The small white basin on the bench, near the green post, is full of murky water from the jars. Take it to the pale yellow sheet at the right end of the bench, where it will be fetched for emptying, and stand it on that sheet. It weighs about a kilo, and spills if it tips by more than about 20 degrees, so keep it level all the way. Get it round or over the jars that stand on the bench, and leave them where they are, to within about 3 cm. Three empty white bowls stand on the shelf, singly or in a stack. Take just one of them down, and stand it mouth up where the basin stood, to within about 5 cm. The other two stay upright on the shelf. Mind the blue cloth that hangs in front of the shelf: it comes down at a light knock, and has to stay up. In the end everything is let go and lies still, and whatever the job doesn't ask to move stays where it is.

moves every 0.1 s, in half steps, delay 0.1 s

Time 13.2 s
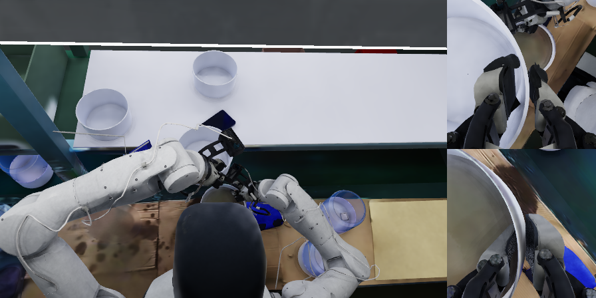C561 R532785360442576529557512582007e621758286 L517709341547583531554500416009e415670294

R575488495499508497494e553450461 L494550449500506500493
R577488496499508497494e552446458 L490556454499506502493
R580488495501508498494 L489562458499508502493
R578488494501508498494 L485566470499508502493
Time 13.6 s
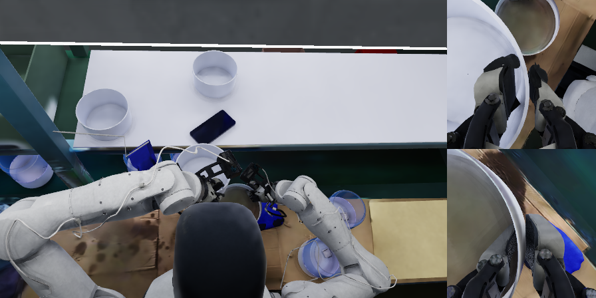C561 R546782359443576532560512579007e631749278 L516719331549583528550500413009e410673292

R578490494499508497494 L483570475497508501493
R578488494499510497494 L481570481497508501493e475544511
R578488492499510497494 L480570485497508503493e475546513
R578488492497510497494 L479570487497508501493
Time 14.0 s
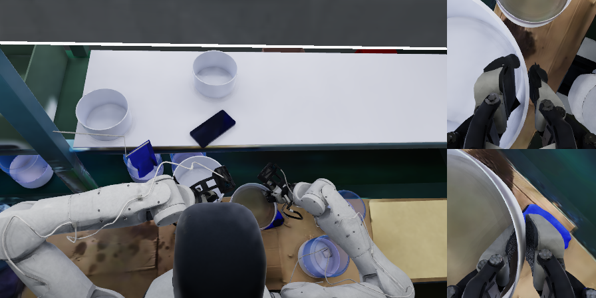C561 R560778357444575535564512576007e638735269 L512732327549583525545501411009e405680293

R579490490497512495494 L477570492497508501493
R582488494499514496494 L473572493497508503493
R583490490497512495494 L474570496497506501493
R584492488496514494494 L472568497497506501493
